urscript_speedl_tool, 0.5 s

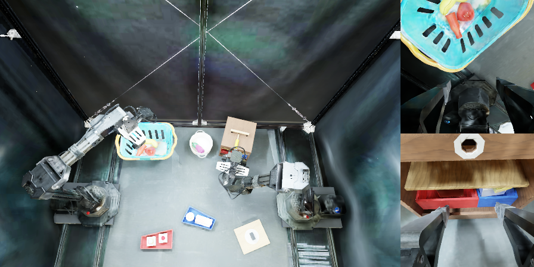R 192 1211 456, 22 51 83, 97 -1 -25, 61. L -271 998 436, -2 100 -2, 74 0 -67, 62. Camera 1252, 1 90 43, 100 -2 0

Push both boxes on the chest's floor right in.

speedl(in_tool([-0.007, -0.001, -0.010, 0.00, 0.00, 0.00]), a=5) # right
rq_move(0) # right
speedl(in_tool([0.000, 0.000, 0.000, 0.00, 0.00, 0.00]), a=5) # left
rq_move(0) # left
